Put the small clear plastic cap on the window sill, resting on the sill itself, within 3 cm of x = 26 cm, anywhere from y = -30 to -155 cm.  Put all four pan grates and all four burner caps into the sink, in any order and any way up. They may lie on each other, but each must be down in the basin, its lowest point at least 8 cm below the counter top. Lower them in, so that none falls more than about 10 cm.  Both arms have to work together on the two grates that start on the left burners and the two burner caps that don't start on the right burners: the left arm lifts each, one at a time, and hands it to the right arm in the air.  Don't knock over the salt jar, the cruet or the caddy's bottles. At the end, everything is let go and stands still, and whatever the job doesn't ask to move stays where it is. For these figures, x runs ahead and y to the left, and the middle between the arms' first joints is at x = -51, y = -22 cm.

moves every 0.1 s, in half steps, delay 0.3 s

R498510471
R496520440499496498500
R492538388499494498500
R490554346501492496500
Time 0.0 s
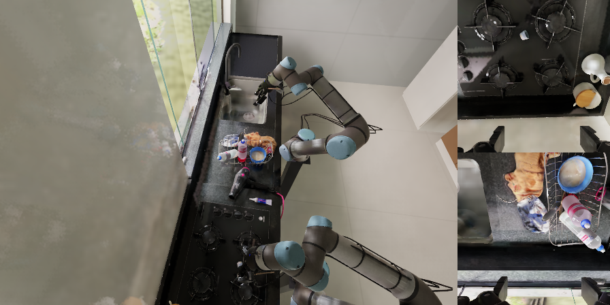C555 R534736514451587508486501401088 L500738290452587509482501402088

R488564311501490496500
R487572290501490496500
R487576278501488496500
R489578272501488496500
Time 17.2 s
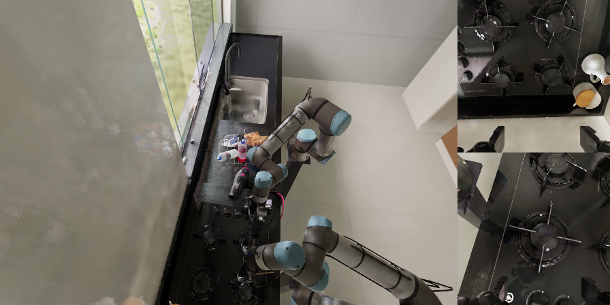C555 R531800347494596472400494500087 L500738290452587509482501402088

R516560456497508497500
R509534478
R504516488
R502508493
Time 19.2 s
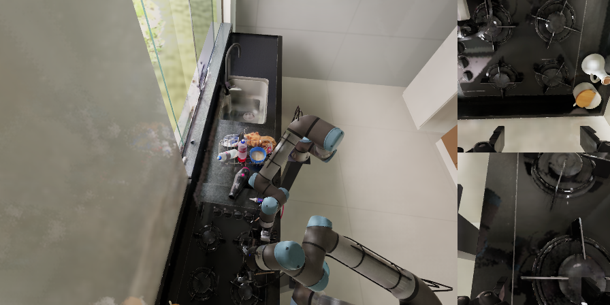C555 R539827326494594467401500517087 L500738290452587509482501402088

R499510498500500500460
R500506500500500500460
R500502500500500500460
hold
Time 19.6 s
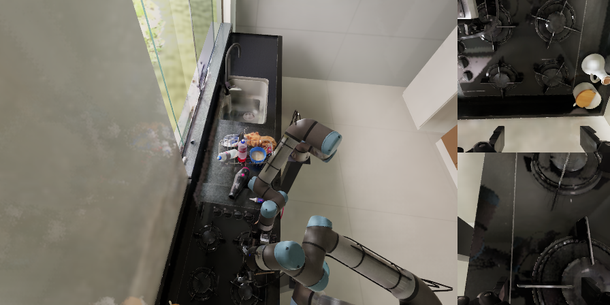C555 R538833323494594467401500517087 L500738290452587509482501402088

R500500500500500500460
R501500502500500500460
R500472500500500500460
R500446500500500500460
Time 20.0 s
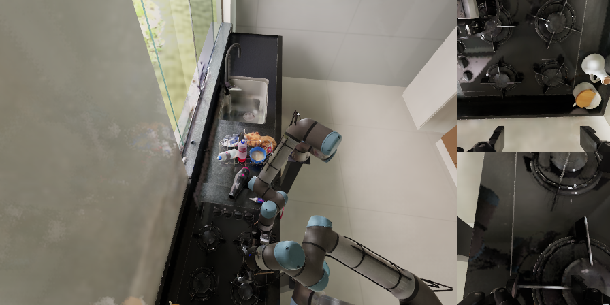C555 R538833323494594467401500517068 L500738290452587509482501402088

R501392502
R498342501
R493316534
R488304568
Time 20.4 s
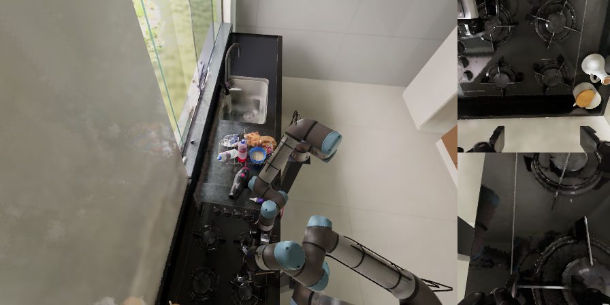C555 R539833324494594467401500517068 L500738290452587509482501402088

R480330622
R474360666
R471394699498500501490
R469414717
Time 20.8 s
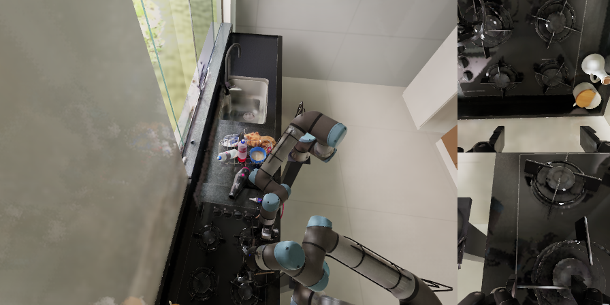C555 R538815325494594467401500517068 L500738290452587509482501402088

R468428728
R468434732496498501490
R467438730
R468440728
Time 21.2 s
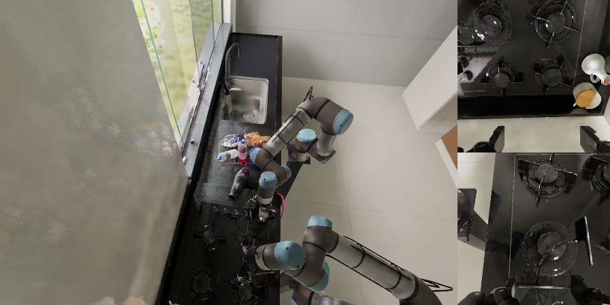C555 R535799345494594467401500517068 L500738290452587509482501402088

R473448700
R477454674
R485468620
R491478575
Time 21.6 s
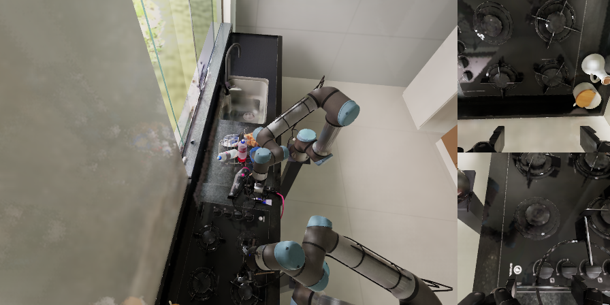C555 R530790376494594465401500516068 L500738290452587509482501402088

R496486542
R499492522
R500494511
R499496504
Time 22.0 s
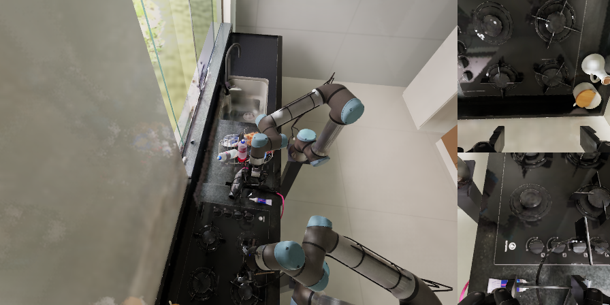C555 R528786392494594465401500516068 L500738290452587509482501402088

hold
hold
hold
hold
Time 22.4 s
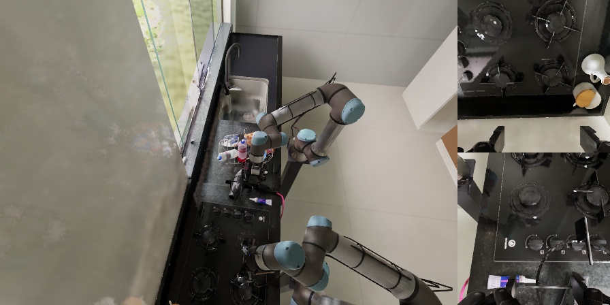C555 R527785394494593465401500516068 L500738290452587509482501402088

hold
R498488530
R496476561
R493456613
R492440656
R492432692
R493426715
R496430728
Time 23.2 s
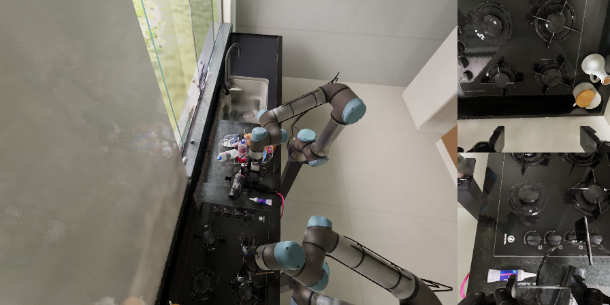C555 R527783399494593465401499516068 L500738290452587509482501402088

R498434734
R502442739
R505450742
R509462745
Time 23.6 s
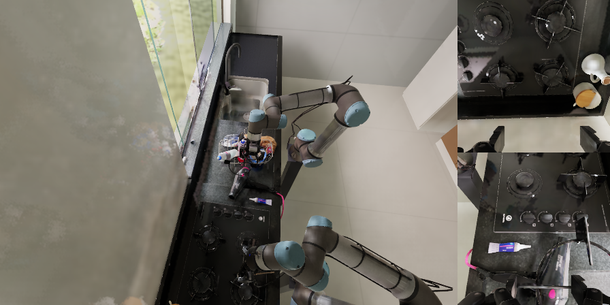C555 R525774426494594465401500516068 L500738290452587509482501402088

R513470746
R516482749500498500490
R521490749
R523498749
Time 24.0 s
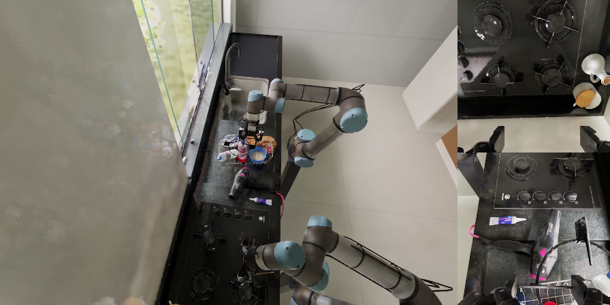C555 R525768451494593465401500516068 L500738290452587509482501402088

R525504750
R525512750502500499490
R527518749
R529528749
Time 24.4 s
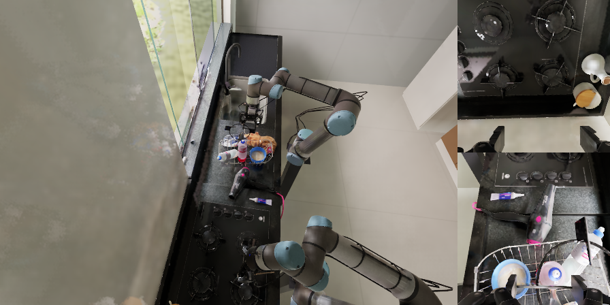C555 R527766481494594465401499515068 L500738290452587509482501402088

R533536747
R534546745
R538556743
R539568741500498500490
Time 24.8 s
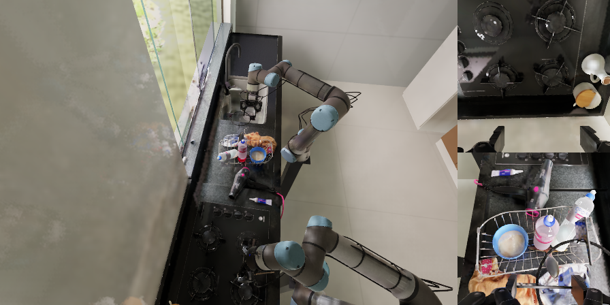C555 R530768514494594466401499515068 L500738290452587509482501402088

R540578738
R542590733
R545600728
R547612723
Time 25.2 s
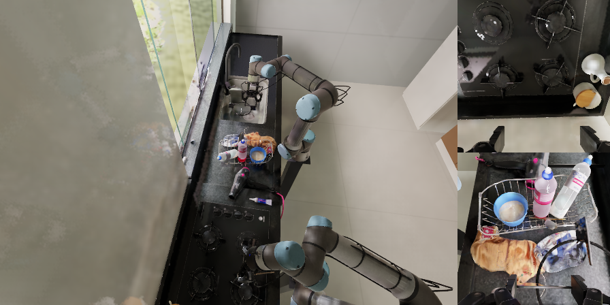C555 R534774544494594466401499515068 L500738290452587509482501402088

R548620719
R548638706
R546652696
R540674673
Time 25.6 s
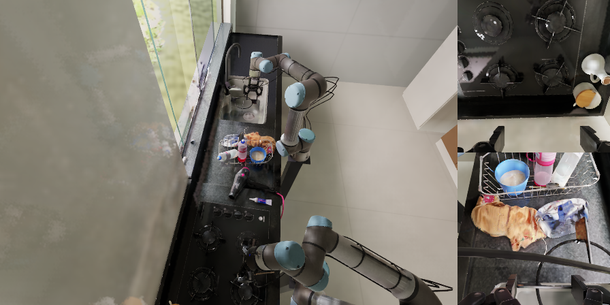C555 R538786571494594466401499515068 L500738290452587509482501402088

R535692653
R528712622
R523728596
R516740562
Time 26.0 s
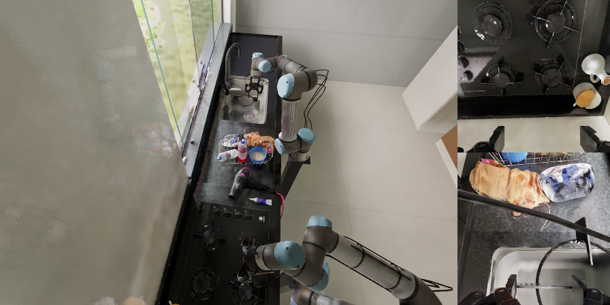C555 R543800592494594466401499515068 L500738290452587509482501402088

R511748536
R509752518
R505754507
R504754501
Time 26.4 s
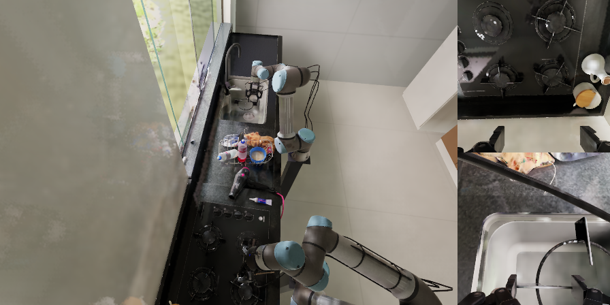C555 R546826607494594466401499515068 L500738290452587509482501402088

R504754499
R503738497
R503720497
R502684495
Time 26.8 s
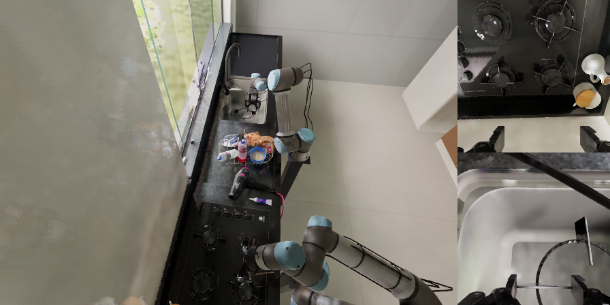C555 R547859610494594466401499515068 L500738290452587509482501402088

R503652497
R501604497501500497514
R501566497499500498513
R502536499499500498513
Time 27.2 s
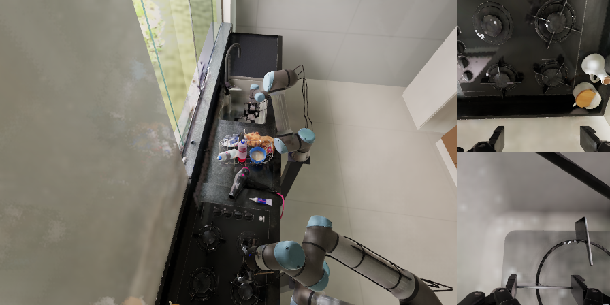C555 R547883609494594466401499515068 L500738290452587509482501402088

R499520498500500500513
R499510498500500500513
R499506498
R499504498
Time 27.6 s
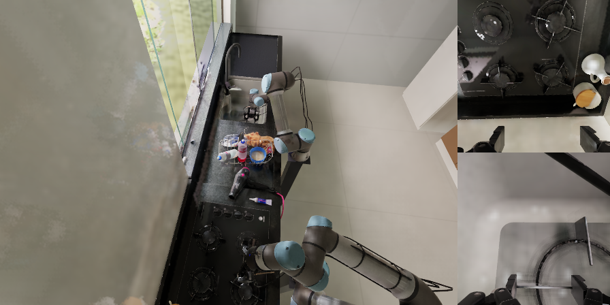C555 R547895609495594466401500515075 L500738290452587509482501402088

hold
hold
hold
hold
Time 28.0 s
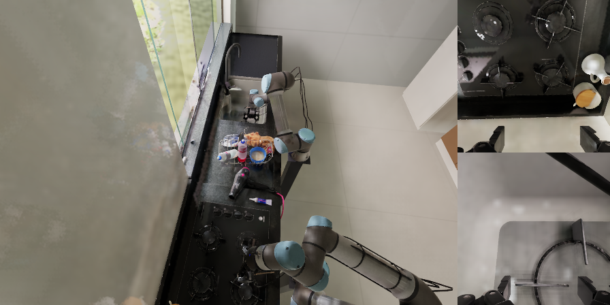C555 R547896609495594466401500515081 L500738290452587509482501402088

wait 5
R503464508
R503430514
R496368514
R489320512
R476284492
R463264473
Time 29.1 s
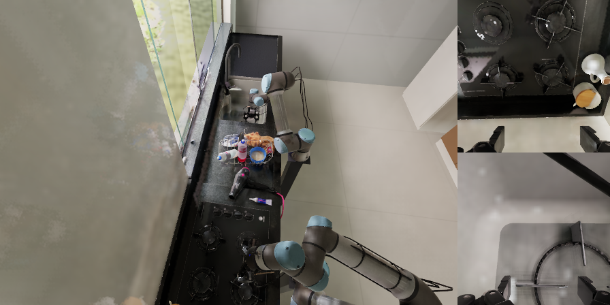C555 R547894609495594466401500515081 L500738290452587509482501402088

R452256447
R447254430
R451260403
R454266383
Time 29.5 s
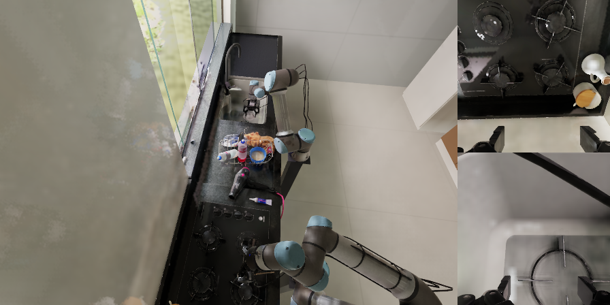C555 R545869609495594466401500515081 L500738290452587509482501402088

R462278358
R469290341
R478304323
R484314311
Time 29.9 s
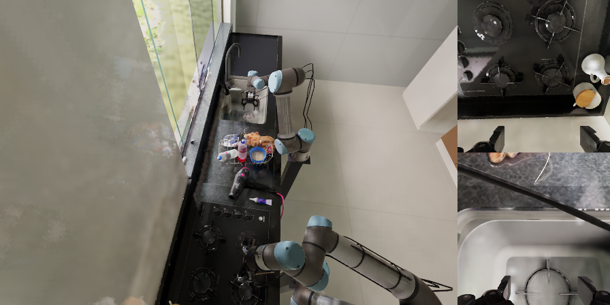C555 R539844601495594466401500515081 L500738290452587509482501402088

R489324300
R490332293
R490342287
R490350281
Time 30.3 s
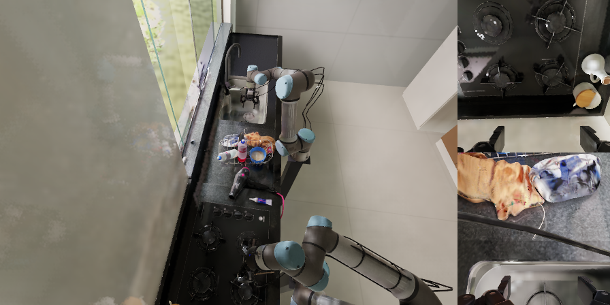C555 R535816579495594466401500515081 L500738290452587509482501402088

R489364272
R489374266
R488390258
R488404252
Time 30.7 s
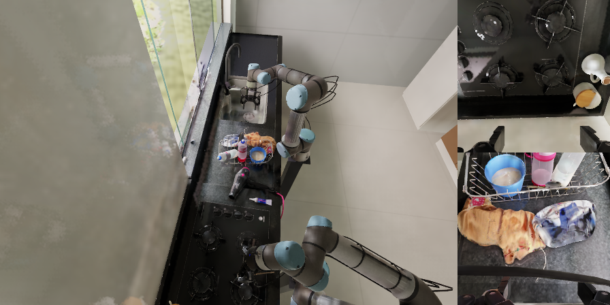C555 R534796554495594466401500515081 L500738290452587509482501402088

R487424248
R486440244500502500500
R487458265500502500507
R488472286500502500507
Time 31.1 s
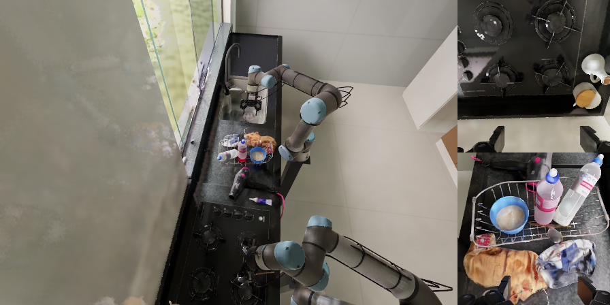C555 R532782525495594466401500515081 L500738290452587509482501402088

R484484287500502500507
R478494283500502500507
R471502268
R462508257
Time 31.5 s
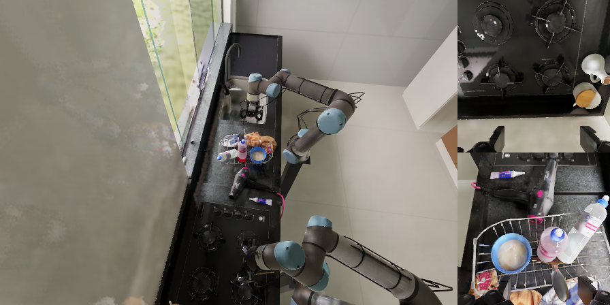C555 R530776496495594466401500515083 L500738290452587509482501402088

R453516247
R445522244
R438528242
R432532242
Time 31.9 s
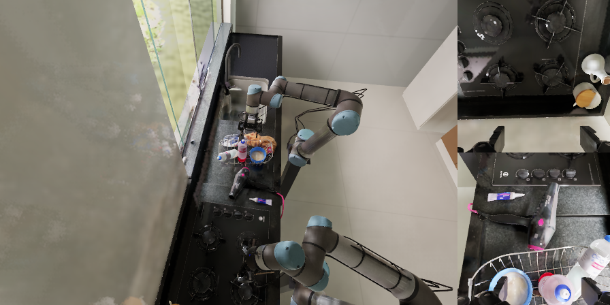C555 R526776469495594466401500516087 L500738290452587509482501402088

R424536245
R419540247
R411546249
R407550251
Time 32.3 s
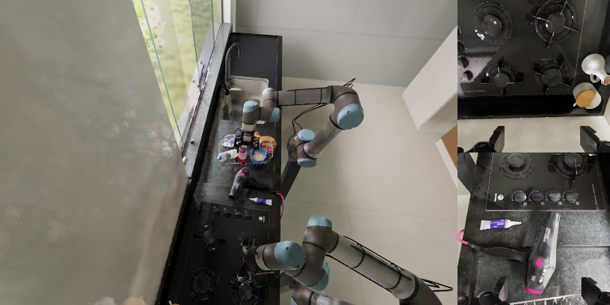C555 R519780439495594466401500516087 L500738290452587509482501402088

R404554252
R402556253
R400556255
R400558255
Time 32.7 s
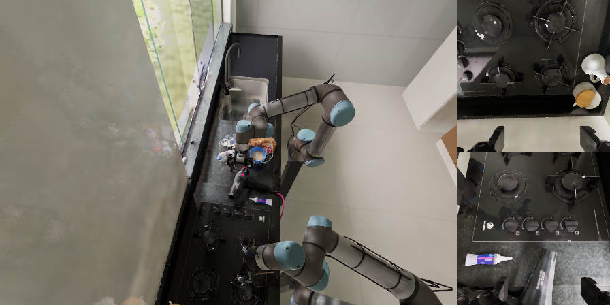C555 R508785409495594466401501516087 L500738290452587509482501402088

R401564257
R402572259
R410596271
R417618283
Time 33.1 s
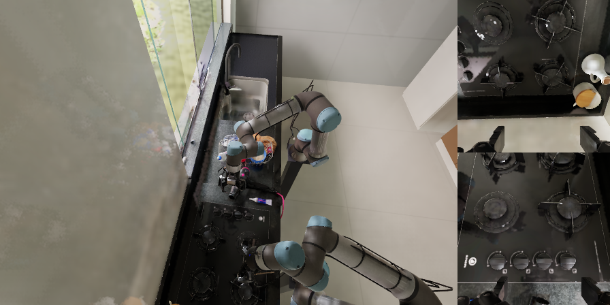C555 R496791380495594466401501516087 L500738290452587509482501402088

R438628325
R454632364
R472602410
R483570447
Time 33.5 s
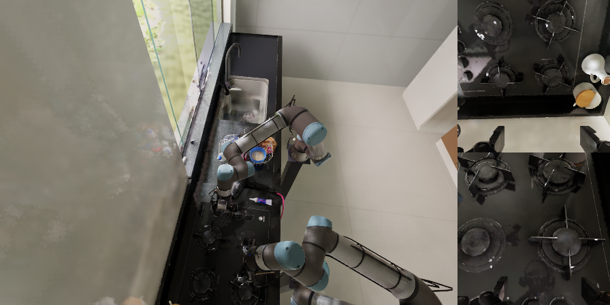C555 R486799356495594466401500516087 L500738290452587509482501402088

R492540471
R495520487
R498508494
hold
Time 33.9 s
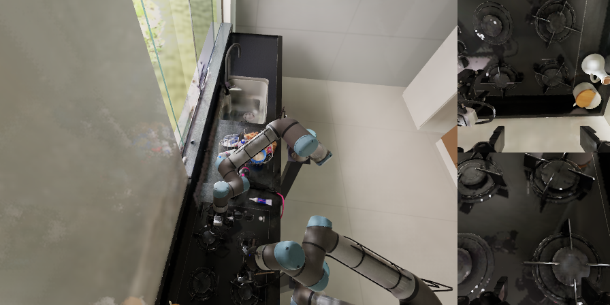C555 R481813340495594466401501516087 L500738290452587509482501402088

R499494504
R500492506
R500492506
R500492506
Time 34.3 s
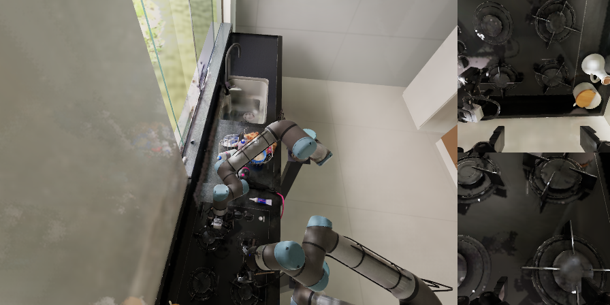C555 R480817338495594466401500516087 L500738290452587509482501402088

R501492504
R501496502
hold
hold
hold
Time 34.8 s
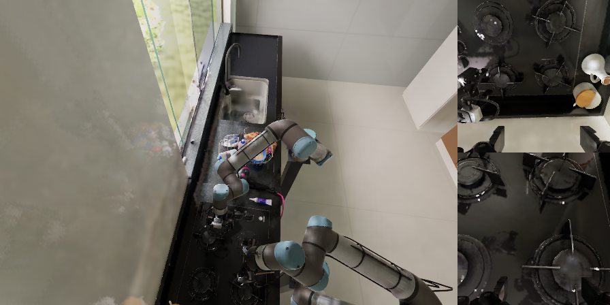C555 R480816338495594466401500516087 L500738290452587509482501402088

hold
R502524489500504500500
R503548480500506500500
R504574471500508500500
R506596464500506500500
R502596465
R501592468
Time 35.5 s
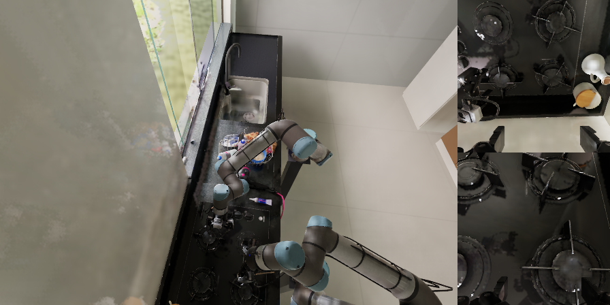C555 R480817338494594466402500517087 L500738290452587509482501402088

R500572475
R500556481
R499536485
R499522492
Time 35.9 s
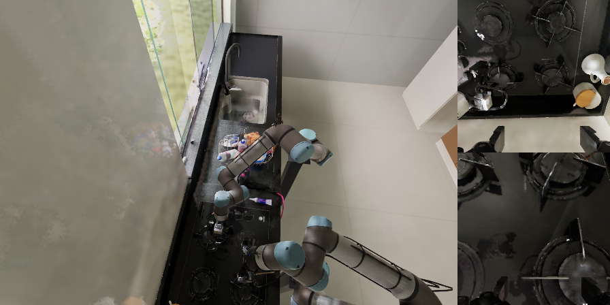C555 R481827334493594466402500519087 L500738290452587509482501402088

R500512494502500499460
R501506496502500499460
R501504497502500499460
hold
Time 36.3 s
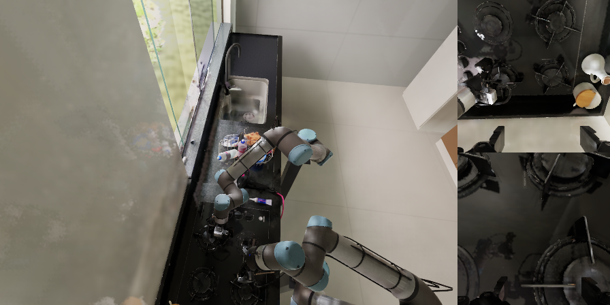C555 R481833332493594466402500519087 L500738290452587509482501402088

R502502499500500500460
R502502499500500500460
R502476499500500500460
R502448499500500500460
